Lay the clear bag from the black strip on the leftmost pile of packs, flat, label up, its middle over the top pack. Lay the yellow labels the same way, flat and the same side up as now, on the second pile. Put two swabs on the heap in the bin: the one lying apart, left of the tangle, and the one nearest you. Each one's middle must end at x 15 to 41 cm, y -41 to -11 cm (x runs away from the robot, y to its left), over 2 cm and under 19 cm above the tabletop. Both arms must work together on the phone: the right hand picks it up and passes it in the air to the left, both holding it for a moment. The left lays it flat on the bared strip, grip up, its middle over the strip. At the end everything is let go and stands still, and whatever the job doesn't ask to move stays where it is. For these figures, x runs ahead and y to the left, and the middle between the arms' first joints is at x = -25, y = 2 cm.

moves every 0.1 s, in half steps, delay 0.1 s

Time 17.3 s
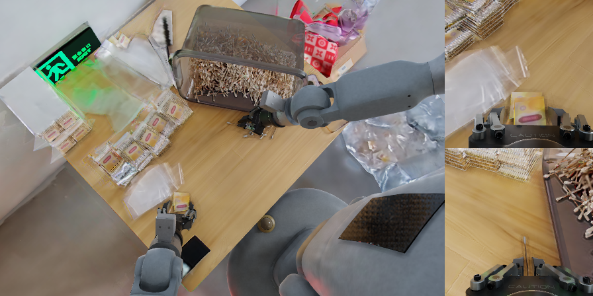C575 R510749338447583516529500596006e629641331 L467749278503582557600501494055e459630165

R504506499 L499502496500500500489
R506506499 L499502496500500500489
R506506499 L499502496500500500489
R506506499 L501502496
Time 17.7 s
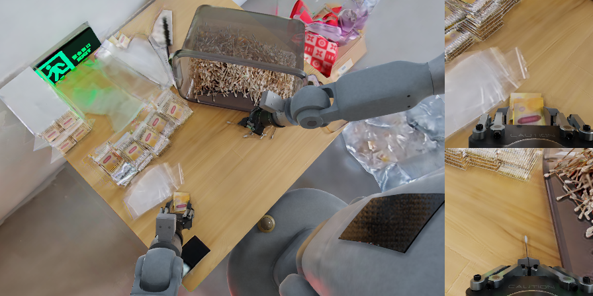C575 R510749338447583516529500596001e629641331 L467749279503582557600501494048e459630165

R506504499 L501502496
R506504499
R506506499
R506506499
R506504499
R506504499
R506506499
R506506499
R506504499
R506504499
R506506499
R506506499
R504482499 L497480503
R504458499 L493460506
R494440501 L492444518
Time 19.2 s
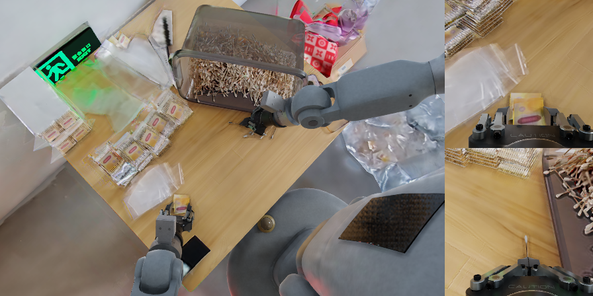C575 R512748338449584516529500596001e630640332 L467748276503583556600501494048e459629164

R486434501 L492438527
R486458501 L495460520
R488480501e497490511 L496478517
R494492501e496494509 L497488513
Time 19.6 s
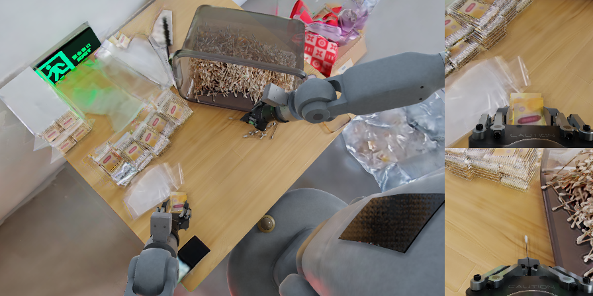C575 R512739338448584516529500596001e633637333 L466741278503583556600501494048e458626162

R495492503 L497490511
R492492502 L497490511
R492492502 L497490513
R494494501 L497492511
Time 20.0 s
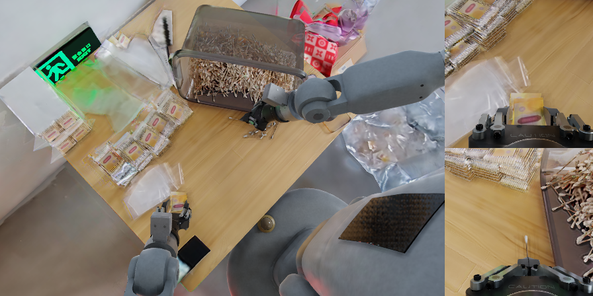C575 R512739338448584516529500596001e632636334 L466740278503583556600501494048e458626162

R496496501 L498494509
L501496504
hold
hold
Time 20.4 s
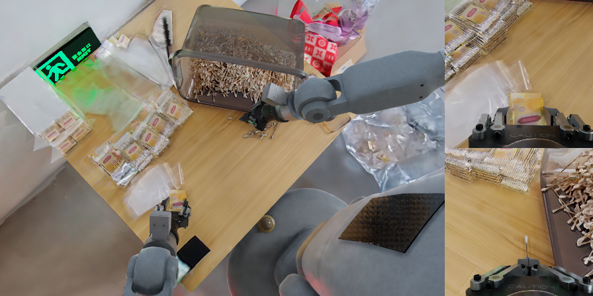C575 R511739338448584516529500596001e632637334 L465739279503582557600501494048e458626162

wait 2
R502486510503514503499 L490494511500494500490
R503472522506528507499 L481486521500488500490
R506468517504532509499 L475480533500484500490
R506468515505534511499 L472478536500482500490
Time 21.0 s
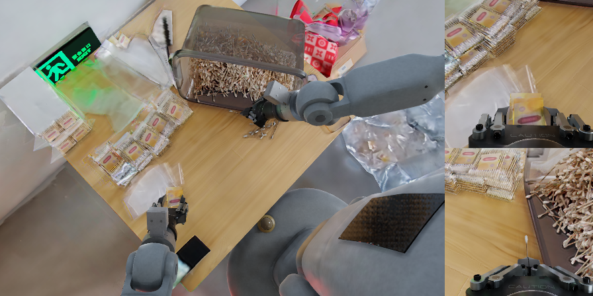C575 R511734342448581526542498591001e634638332 L462737282499582557600501500048e458627163

R506470517507534511499 L472478536500482500490
R508472515505534511499 L473478533500482500490
R509472518505534511499 L474478535500482500490
R511474520504534509499 L474478535500482500490
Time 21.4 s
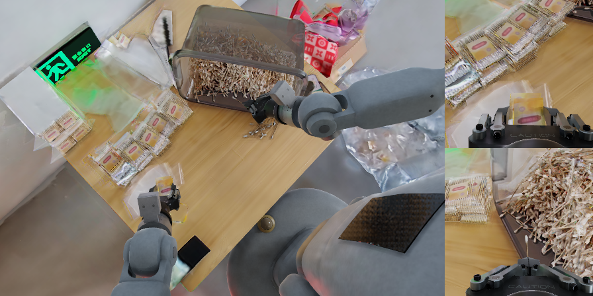C575 R513727348450575544564498577001e636641327 L456733289491582556599501514048e458630166

R512478522506534509499 L472478536500480500490
R514480525506534509499 L469480534500478500490
R520482530508534508499 L470482536502478500490e494510532
R522482538512534507499 L470486536500478500490e491508537
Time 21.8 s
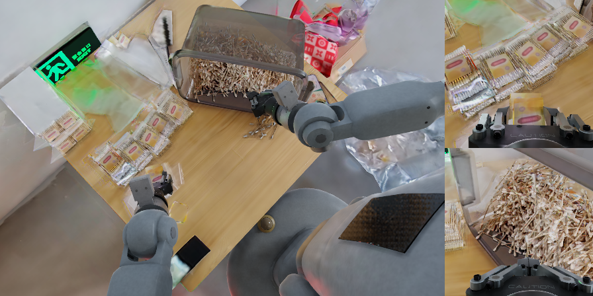C575 R516722354458569560582499558001e635647321 L450728296482582554595501530048e459634171

R526490539512534505499 L469492534498480500490
R528494540512534505499 L474494535500482500490
R528498538512534505499 L465494535500480500490
R526502537509534504499e472540451 L465498535500480500490e495512547
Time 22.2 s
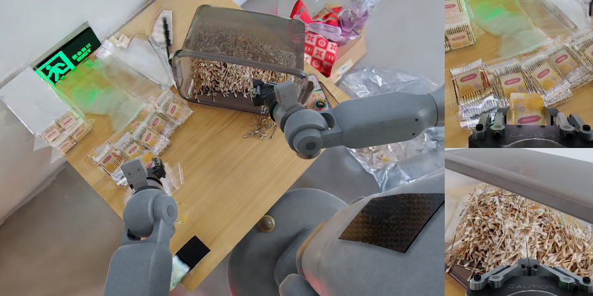C575 R520718363472560575594499535001e630653316 L443726304474582551590501544048e458637179

R527504543511532503499e471540449 L465502535500478500490e494510551
R532508546513528501499 L470508530498478500490
R526512531508518498499 L486510518498486500490
R517512527506514501499 L487506514500492500490
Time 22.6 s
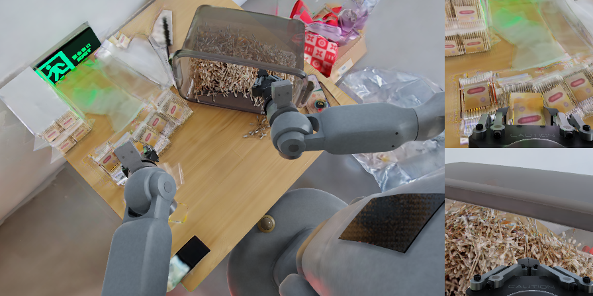C575 R525718372487553584599500515001e625660308 L437726311467582546582501557048e458640188

R515510527509516502499e476524461 L486508510500494500490e490492519
R513512521506514499499e476526454 L490508509e486488520
R513522511500508498499 L495514503
R512516514 L498516500
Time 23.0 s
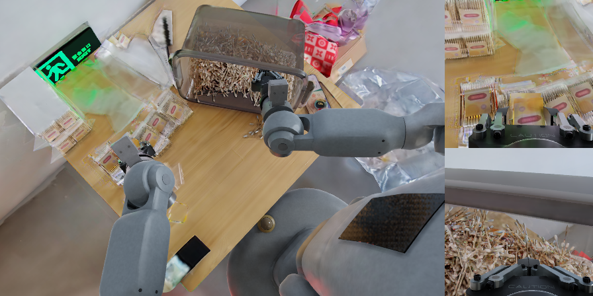C575 R528719377494549587600500506001e621663303 L435727313465582545580501560048e457640192

R509514512 L499514502
R506510507e501508477 L499508502
R505510505e499510471 L500508502e490490511
R506516501 L500510502e490488511
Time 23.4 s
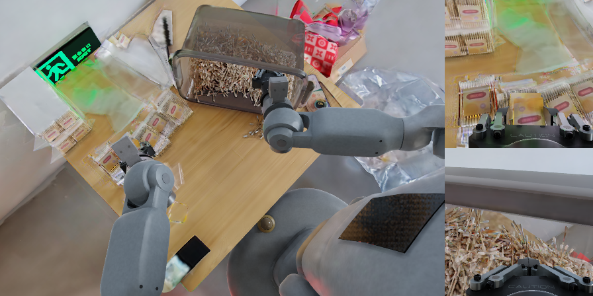C575 R528721380495548588600500506001e621664301 L434729314465582545580501560048e457640193

R507514504 L498512499
R506512507 L499514496
R503510505 L500508500
R503508503e498506484 L502506501
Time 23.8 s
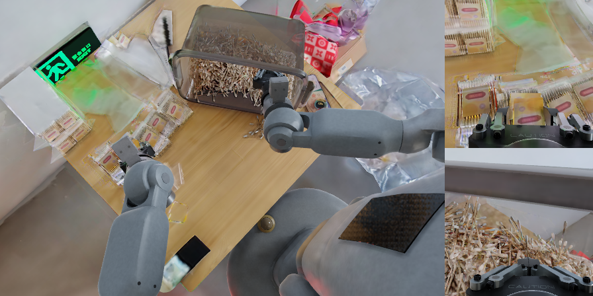C575 R529723380495548587600500506001e620664299 L434731314465582545580501560048e456639194

R502504500e500506484 L502504501
R505506495 L502504500
R503504497
R501504498
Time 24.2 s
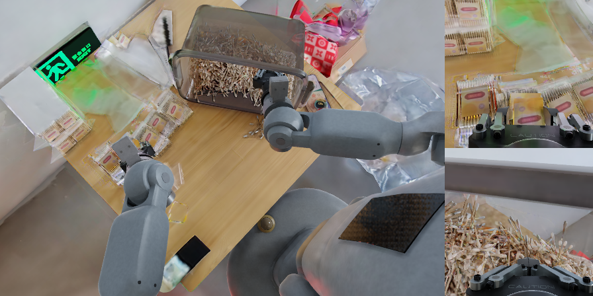C575 R529723381495548587600500506001e620665298 L434731314465582545580501560048e456639195

R501502498
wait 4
R500500500500500500517 L502500500500498500514
R500500500500500500517 L502500500500498500511
R500500500500500500513 L502500500500500500508
hold
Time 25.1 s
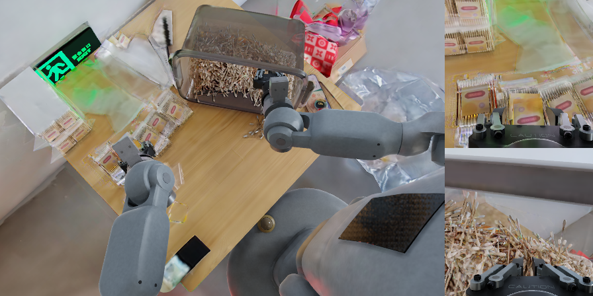C575 R529724381495549587600500506015e620665298 L434731314465582545580501561057e456639195

hold
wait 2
R494488483 L507478496
R487474464 L515458492
R478474446496492501500 L537458499500508500500
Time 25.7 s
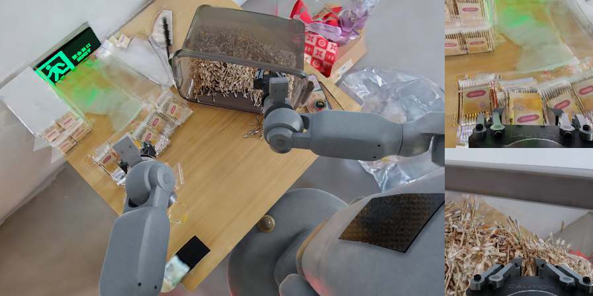C575 R529722379496549587600499505016e621665296 L435729313464582544579501561058e456638194

R480482437494484499500e524502463 L557466505500514500500
R488490433492482500500e535500456 L566482509500518500500
R491498430490482500500 L568494510500522500500
R492498440489476499500 L570502509500522498500e489488507
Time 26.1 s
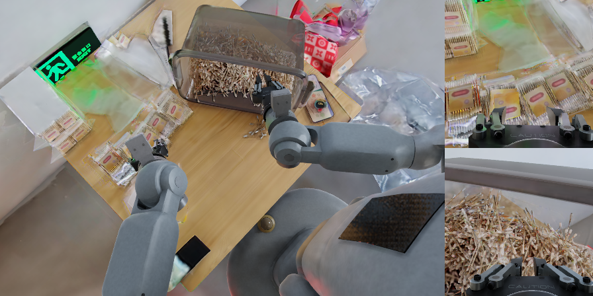C575 R526719366487553584599499516016e626665291 L446723314469582548585501552058e455637192

R493502446489470497500 L568500510500520498500e488486511
R496500450488468495500 L568500510500522500500
R497502447488466495500e556468511 L570502509498522500500
R499502445489464497500e557464515 L572504509498522500494
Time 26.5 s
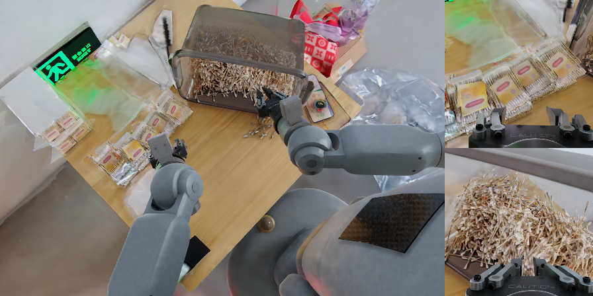C575 R524720354472560575593498537016e636660293 L460724315477583551592501539058e454635193

R505506445488466495500 L571502511500522500494
R508506451488466495500 L571508505500522500500e490488519
R510506450488466495500 L569508506500524500500e487486524
R527508452490478492510 L569510504500524500491
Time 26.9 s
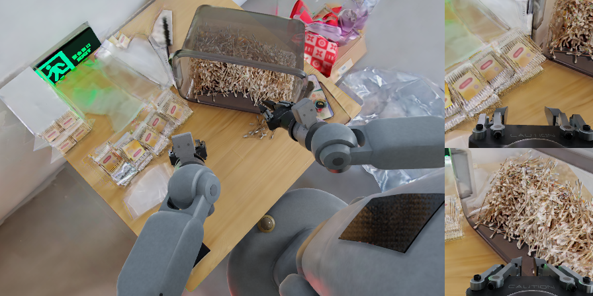C575 R525721344457568560581499559016e647651298 L474725317485583554597502524053e453635196

R538510452490490492510 L571512503498522500491
R546514452490494494517 L573512503498524499493
R554516458492496494512 L571510503500524498500e493490531
R559516465492498492517 L564512501500522500491e492486535
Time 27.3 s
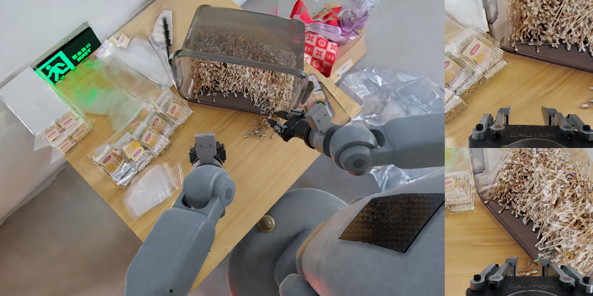C575 R533724334456573551575500566032e655644301 L489728317495583555600501507044e453635200

R558514469490498492512 L568512502500524500491
R561514479490496492518e536458497 L568512502498524500494
R564516484492496492513e535454502 L566514502498522500500
R565518498497508497519 L566514502500522500491
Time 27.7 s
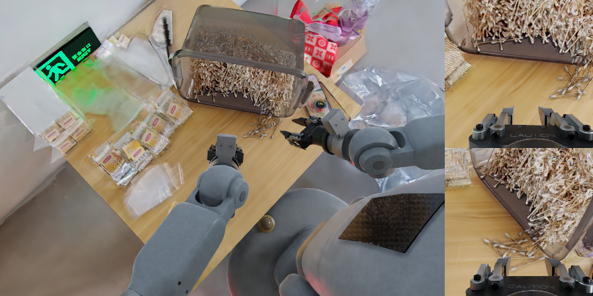C575 R546727329459579545574500567052e662636300 L503730318505584555600501490035e452634207

R564518509502518501513 L566514500498522500491e499490548
R565522521507522502517 L564512501498522500493e499486554
R563524530509524502511 L565512505500524502500
R560522537507524502515 L566518500499524502491
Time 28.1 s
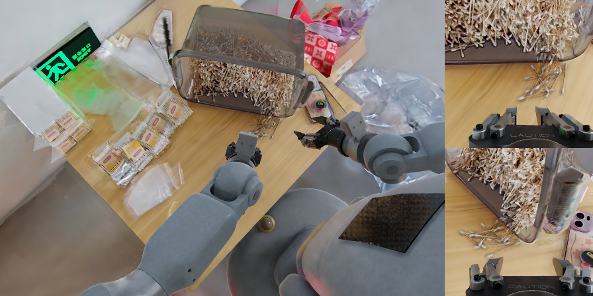C575 R558730332464577552582500557072e667631298 L517733318513584553597501474027e453633215

R555520538507522502511 L562514501498524500491
R535514526504512501507e505500478 L535508502500514500494e500484541
R530512520504510501511e505502478 L524512504500510500500e502484541
R530510523505514503509 L529516507499510502500
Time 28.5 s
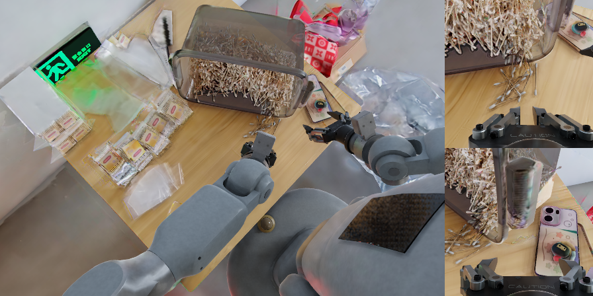C575 R567733338470574559589499546086e668630293 L528735318521584550592500461018e454632223

R530512523504512501506 L531516507500510502500
R523508519502510501500 L524512504500508500500
R520508514502508501507 L514514505e507494527
R517506510502506501507 L509514510e507494527
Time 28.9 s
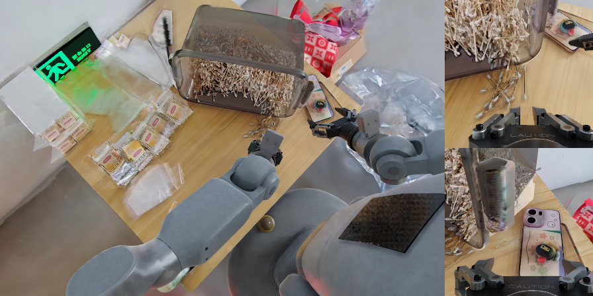C575 R572735342473572564592500539094e669631291 L534738320524584549590500456018e456632228

R515506511502504500505 L500512510
R511504510502504500500 L499512506
R510504508502504501500 L501510506
R511504510502504501500 L505510505
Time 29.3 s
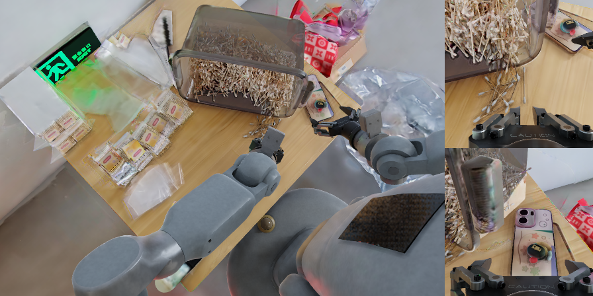C575 R575735344475571566593500536100e669631290 L535740322523584549590501456018e458632232

R511504510502504500500 L506510507
R508504506 L505508505
R505502503 L502504501
Le500494510
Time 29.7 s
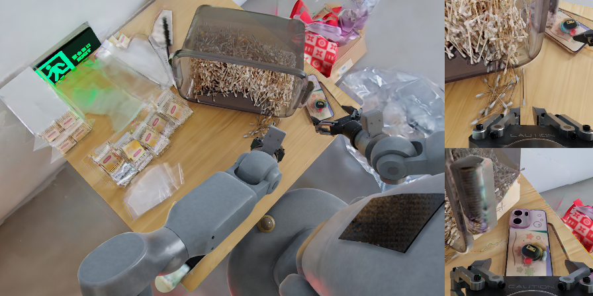C575 R576736345477571567594499534100e669631289 L535741323523584549590501456018e459633233

Le500494510
hold
hold
hold
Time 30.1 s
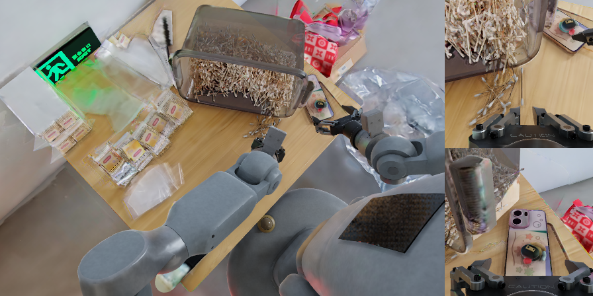C575 R576736345477571567594499534100e668632289 L536741322524584549590500456018e459633234

R496518516 L504514517
R491536529 L512524532500498502500
R491544537 L517530537
R490548535 L515530537500496500500
R494536524 L507524527
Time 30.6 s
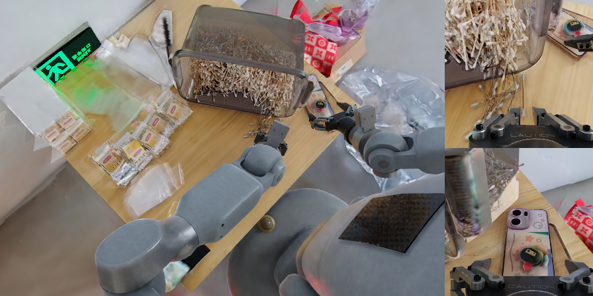C575 R575743351476570567594500534100e666636290 L538746329522584549590502456018e464636238

R497524513 L503518512
R497516505 L499512506e509516494
R498512500 L502510501e508516490
R498510499 L504508499
